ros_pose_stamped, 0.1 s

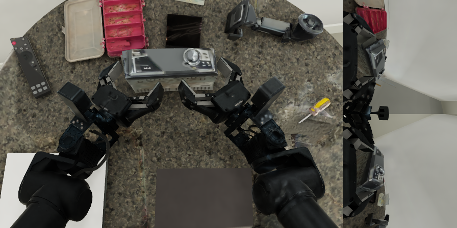R 502 -58 147, 80 60 4, 57 -74 -35, 107. L 501 47 147, 79 -61 2, -58 -74 34, 107. Camera 150 6 910, 31 -1 -95, -4 -100 0
right_pose: {position: {x: 0.5023, y: -0.0576, z: 0.1472}, orientation: {x: -0.686, y: -0.097, z: -0.634, w: 0.344}}
right_gripper: {position: 0.1066}
left_pose: {position: {x: 0.5011, y: 0.0469, z: 0.1466}, orientation: {x: 0.692, y: -0.111, z: 0.626, w: 0.343}}
left_gripper: {position: 0.1066}

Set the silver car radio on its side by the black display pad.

right_pose: {position: {x: 0.5119, y: -0.0413, z: 0.1493}, orientation: {x: -0.677, y: -0.109, z: -0.634, w: 0.357}}
left_pose: {position: {x: 0.5102, y: 0.0339, z: 0.1482}, orientation: {x: 0.681, y: -0.117, z: 0.632, w: 0.352}}
